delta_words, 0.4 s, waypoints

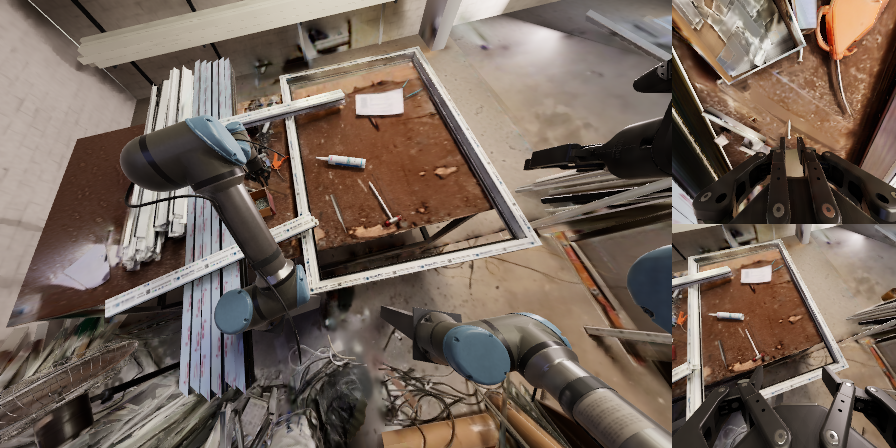R 401 337 240, 7 87 48, 99 -1 -12, 87. L -459 854 578, 5 97 -26, 98 0 18, 21. Camera 904, -7 93 36, 100 8 0

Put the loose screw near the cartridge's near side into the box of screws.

L down 34 near 9 tipaway 0 close 1
